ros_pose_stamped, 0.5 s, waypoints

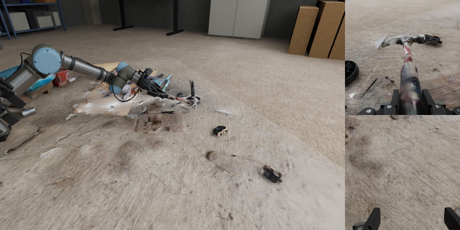R 378 -366 424, 48 0 -88, 3 -100 2, 88. L 955 193 137, 70 -49 -51, -59 -81 -3, 35. Camera 561 -932 688, 33 80 -50, 93 -38 0
right_pose: {position: {x: 0.3775, y: -0.3658, z: 0.4244}, orientation: {x: 0.968, y: 0.015, z: 0.249, w: 0.005}}
right_gripper: {position: 0.0876}
left_pose: {position: {x: 0.9554, y: 0.1930, z: 0.1367}, orientation: {x: 0.824, y: -0.276, z: 0.473, w: 0.141}}
left_gripper: {position: 0.0350}

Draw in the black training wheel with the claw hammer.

left_pose: {position: {x: 1.0611, y: 0.2280, z: 0.1011}, orientation: {x: 0.834, y: -0.169, z: 0.516, w: 0.096}}
left_gripper: {position: 0.0000}
